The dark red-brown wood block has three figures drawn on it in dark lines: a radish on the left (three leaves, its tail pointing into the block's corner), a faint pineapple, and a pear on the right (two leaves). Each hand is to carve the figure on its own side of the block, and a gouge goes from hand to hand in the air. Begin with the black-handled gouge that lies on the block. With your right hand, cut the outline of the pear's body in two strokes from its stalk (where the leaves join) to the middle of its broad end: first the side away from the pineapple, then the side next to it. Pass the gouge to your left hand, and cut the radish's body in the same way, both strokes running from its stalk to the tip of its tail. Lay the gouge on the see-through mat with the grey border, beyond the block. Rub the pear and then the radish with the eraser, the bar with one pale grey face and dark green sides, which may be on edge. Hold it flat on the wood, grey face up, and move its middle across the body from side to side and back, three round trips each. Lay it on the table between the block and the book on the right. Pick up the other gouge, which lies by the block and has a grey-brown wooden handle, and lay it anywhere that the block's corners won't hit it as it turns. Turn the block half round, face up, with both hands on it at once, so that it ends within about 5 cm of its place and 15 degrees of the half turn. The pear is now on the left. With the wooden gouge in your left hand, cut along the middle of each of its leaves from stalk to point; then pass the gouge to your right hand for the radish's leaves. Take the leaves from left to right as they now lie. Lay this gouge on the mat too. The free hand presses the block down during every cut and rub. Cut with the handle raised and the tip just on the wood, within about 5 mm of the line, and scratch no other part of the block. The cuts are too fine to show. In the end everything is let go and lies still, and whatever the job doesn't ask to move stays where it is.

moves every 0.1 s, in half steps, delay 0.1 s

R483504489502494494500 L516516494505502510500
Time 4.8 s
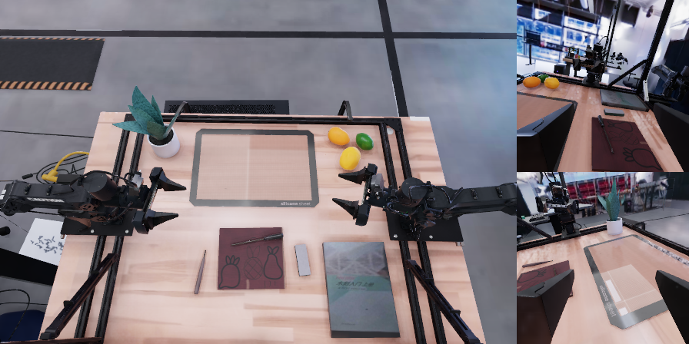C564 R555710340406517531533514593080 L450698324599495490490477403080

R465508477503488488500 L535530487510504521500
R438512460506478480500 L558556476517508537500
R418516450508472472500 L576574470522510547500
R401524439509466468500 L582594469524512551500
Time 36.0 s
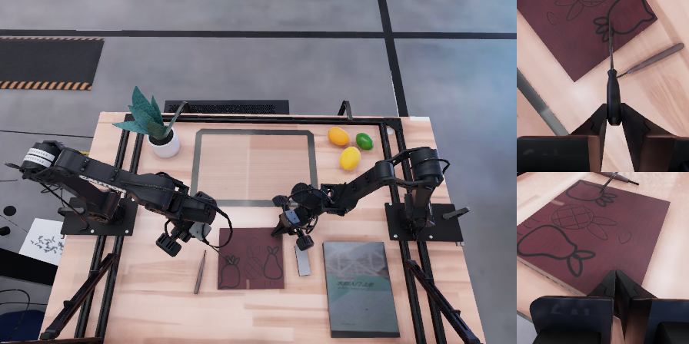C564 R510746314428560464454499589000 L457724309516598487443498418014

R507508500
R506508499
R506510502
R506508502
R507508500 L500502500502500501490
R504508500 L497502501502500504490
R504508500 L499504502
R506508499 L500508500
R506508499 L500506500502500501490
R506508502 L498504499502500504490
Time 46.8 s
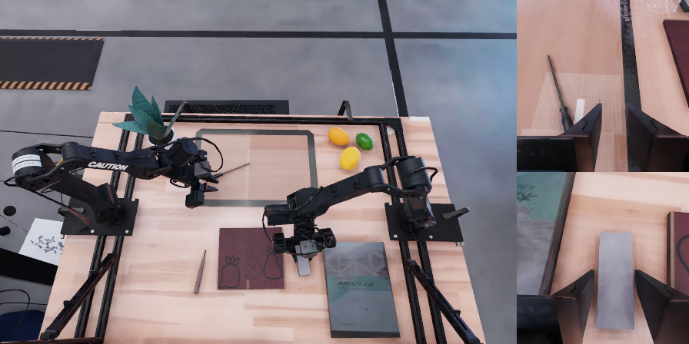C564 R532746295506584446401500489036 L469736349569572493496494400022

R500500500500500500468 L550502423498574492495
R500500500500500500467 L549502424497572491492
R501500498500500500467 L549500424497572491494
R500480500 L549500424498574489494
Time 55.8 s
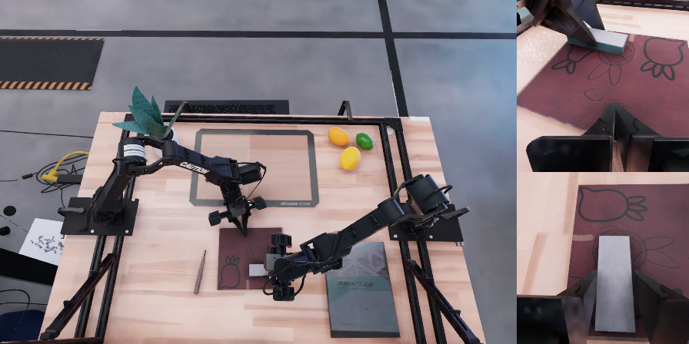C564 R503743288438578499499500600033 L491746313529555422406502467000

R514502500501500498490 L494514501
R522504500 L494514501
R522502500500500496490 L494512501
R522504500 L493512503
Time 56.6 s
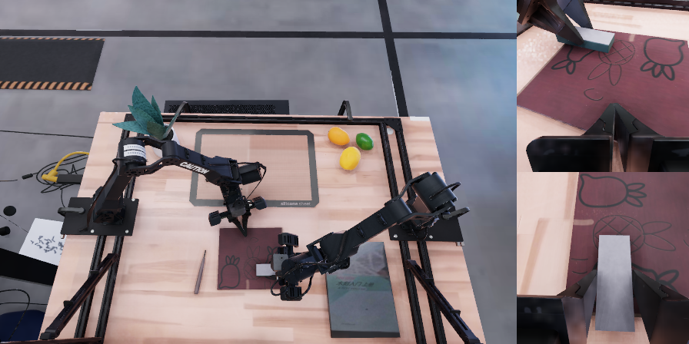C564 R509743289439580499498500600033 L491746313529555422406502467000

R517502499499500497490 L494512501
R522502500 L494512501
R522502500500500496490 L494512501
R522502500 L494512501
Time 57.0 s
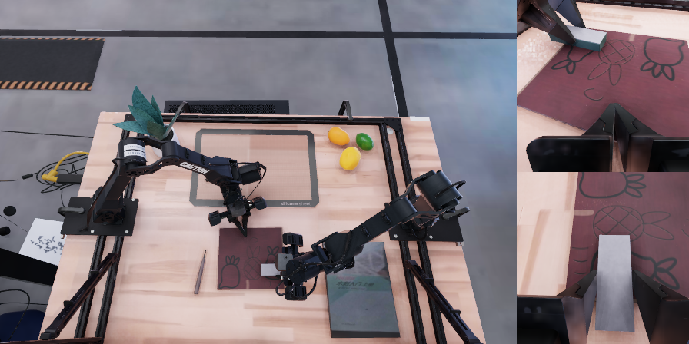C564 R513744289441580499498500600033 L491746313529555422406502467000

R521502501 L494512501
R522504502499500497490 L494512501
R514502500 L494512501
R497500498 L494512501
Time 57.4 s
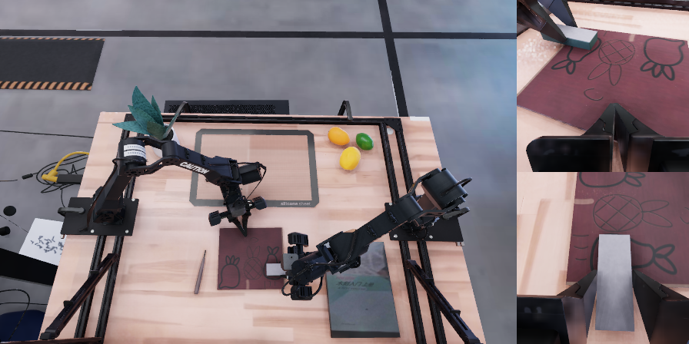C564 R517744289442581499499500600033 L491746313529555422406502467000

R487502499502500497490 L494512501
R481500497 L494512501
R479500499 L494512501
R479500499499498497490 L494512501
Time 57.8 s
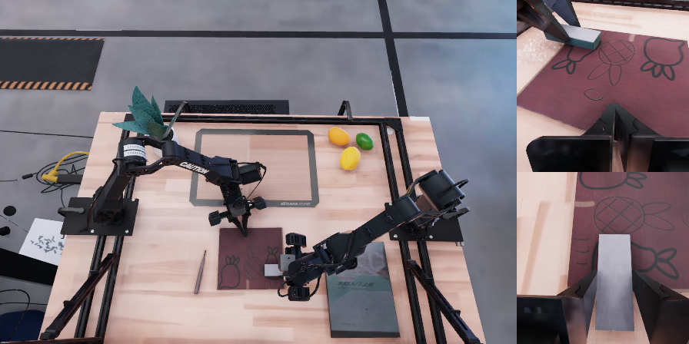C564 R514744288443582500499500600033 L491746313529555422406502467000

R479500499 L494512501
R479500499 L494512501
R487500499 L493512503
R487500499499500497490 L494512501
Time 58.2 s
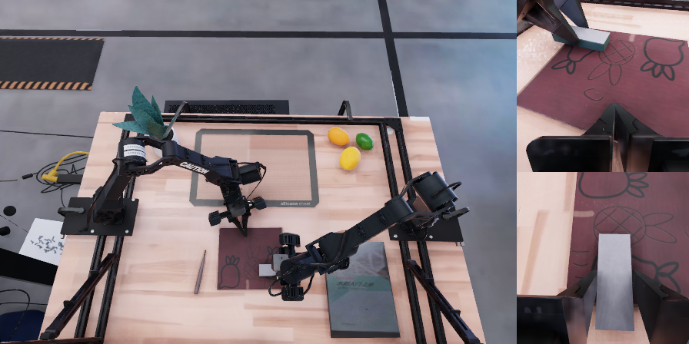C564 R511744288444583499498500600033 L491746313529555422406502467000

R483500501 L494512501
R478498500 L494512501
R479500499499500497490 L494512501
R479500499 L494512501
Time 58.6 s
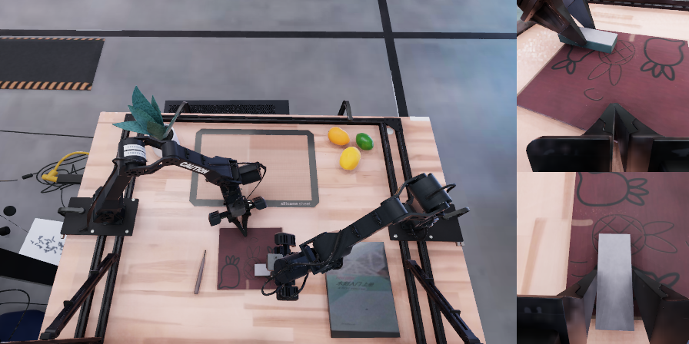C564 R507744288445584499499500600033 L491746313529555422406502467000

R479500499 L494514501
R479500499501500498490 L494512501
R481498500 L494512501
R498500499 L494512501
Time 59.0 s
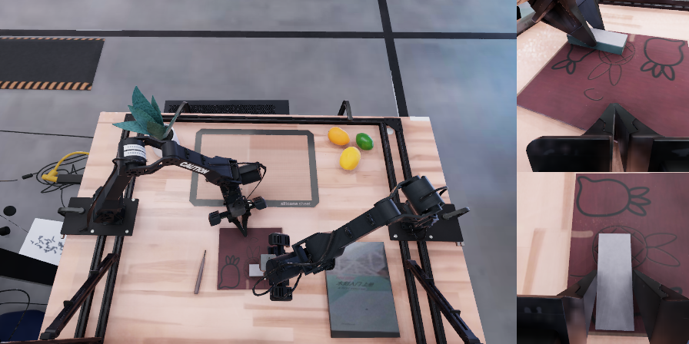C564 R503744288447585499499500600033 L491746313529555422406502467000

R514502500499500497490 L494512501
R522502500 L494512501
R521502501 L494512501
R521502501500500496490 L494512501
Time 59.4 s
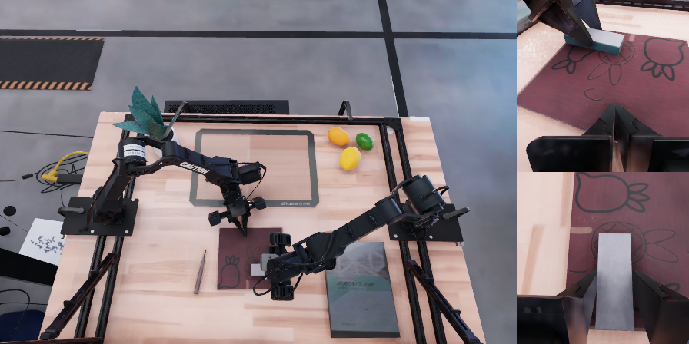C564 R505744289448585499499500600033 L491746313529555422406502467000

R522502500 L494512501
R519502500 L494512501
R517502499 L494512501
R517502499499500497490 L494512501
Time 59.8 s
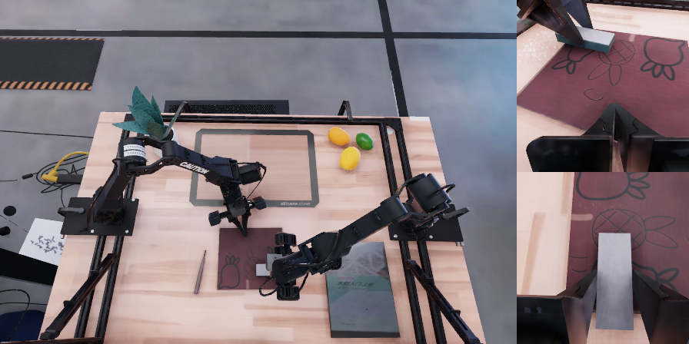C564 R509744289449586500498500600033 L491746313529555422406502467000

R519502500 L494512501
R522502500 L494512501
R522504500500500496490 L493512500
R522502500 L494512501
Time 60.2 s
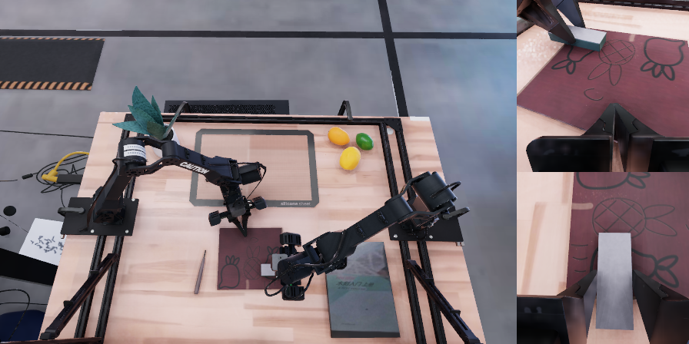C564 R513744289450587499499500600033 L491746313529555422406502467000

R522502500 L493514503
R522504500499498497490 L494512501
R514502500 L494512501
R498502499 L494512501
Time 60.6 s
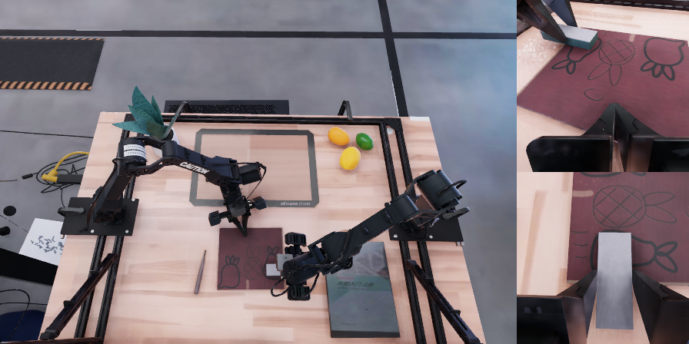C564 R517744289451587499498500600033 L491746313529555422406502467000

R487502499500500496490 L495512504
R481500497 L494512501
R479500499 L494512501
R479500499 L494512501
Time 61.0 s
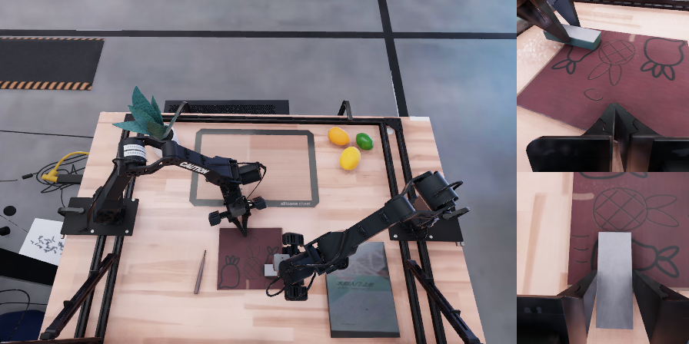C564 R514744288453588499498500600033 L491746313529555422406502467000

R478498500499500497490 L494512501
R479500499 L494514501
R486500500 L494512501
R487500499 L494512501
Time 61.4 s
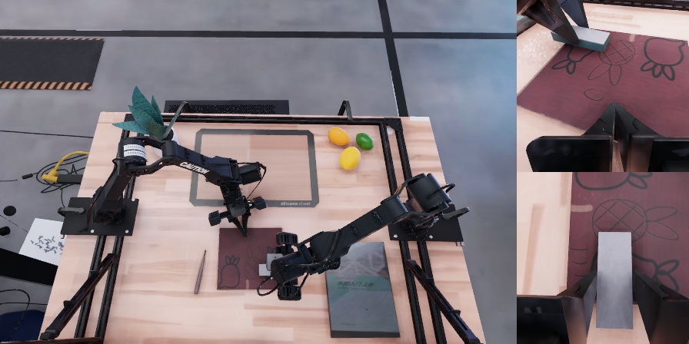C564 R511744289454589499499500600033 L491746313529555422406502467000

R484500499501500498490 L494512501
R481500497 L494512501
R478500500499500497490 L494512501
R479500499 L494512501
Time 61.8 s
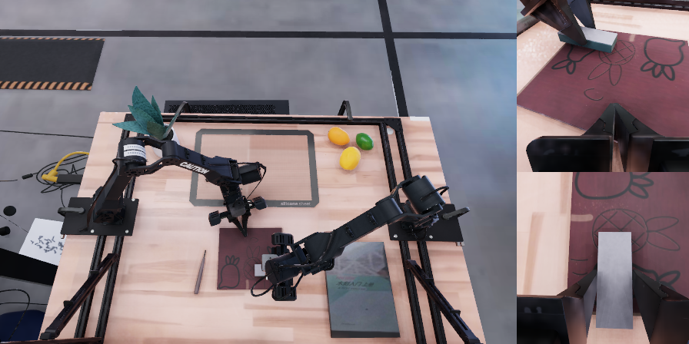C564 R507744288455589499499500600033 L491746313529555422406502467000

R479500499 L494512501
R481500497502500497490 L494514501
R484500499 L493514500
R491502499 L493514500
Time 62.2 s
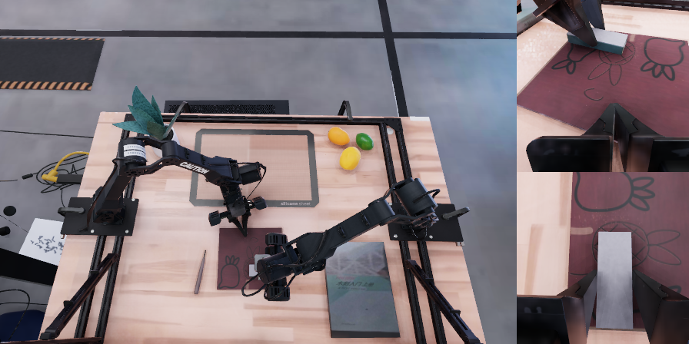C564 R503744288457590500499500600033 L491746313529555422406502467000

L493512500
L493512503
L493514503
L494514501
L494512501
L494512501
L493514503
L494512501
L494514501
R494488498 L494512501
R488474497499500502490 L494512501
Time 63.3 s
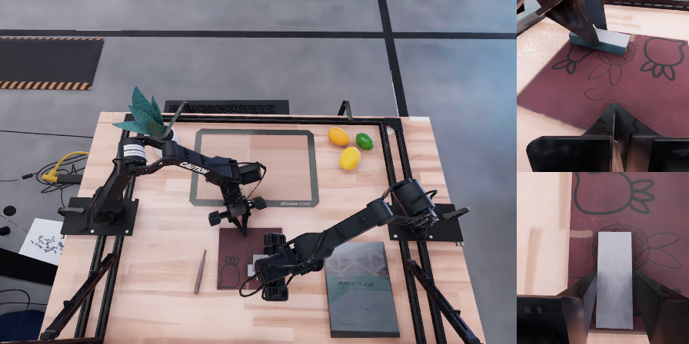C564 R502743288457590500499499600033 L491746313529555422406502467000

R453476491497500508490 L494512501
R422486488499500513490 L494512501
R420492487500500512490 L494512501
R432494487501500510490 L494512501
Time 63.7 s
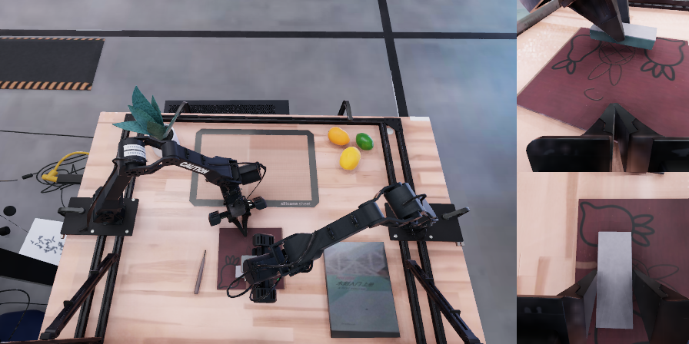C564 R492741287453588499499500600033 L491746313529555422406502467000

R459506493 L494512501
R485516497 L494512501
R498510499 L494512501
L494512501
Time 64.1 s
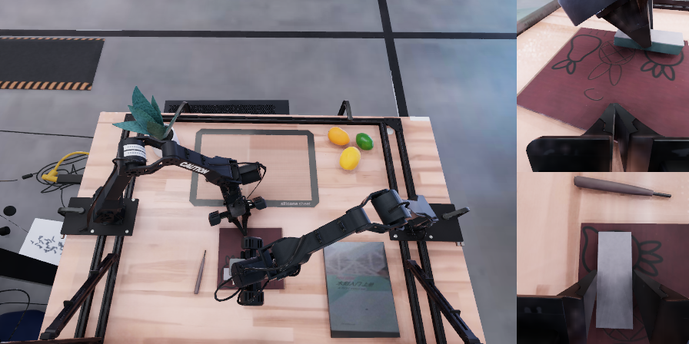C564 R485743285450587500499500600033 L491746313529555422406502467000

R498496499 L494512501
L494512501
L494512501
L494512501
L494514501
L494512501
L493512503
L494512501
R500504500500500504490 L494514501
R496506502499500509490 L494514501
R499508502500500512490 L494512501
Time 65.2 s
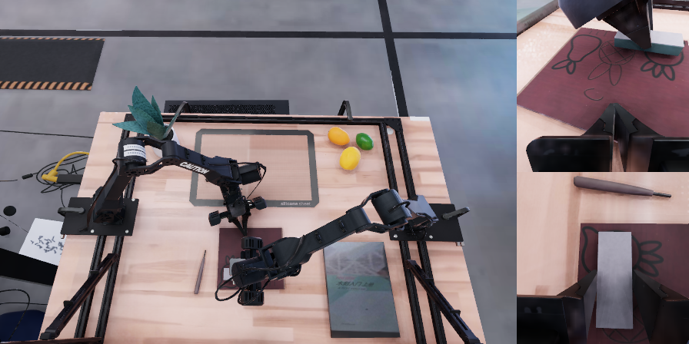C564 R485743285448586499499500600033 L491746313529555422406502467000

R500504500500500512490 L494512501
R493502500500500507490 L494512501
R486502500 L494512501
R480502501501500503490 L494512501
